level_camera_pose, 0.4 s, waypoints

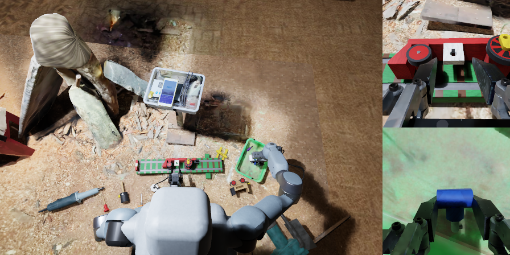R 465 1553 399, -3 100 3, -5 -3 100, 38. L -98 1427 322, -2 52 85, 100 0 2, 41. Camera 1568, 0 92 40, 100 0 0
R616888350497600503495497600038 L475857330498552585600500502041

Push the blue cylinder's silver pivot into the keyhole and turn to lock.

R615882349496600504494496600000 L478852338509554584600498490041
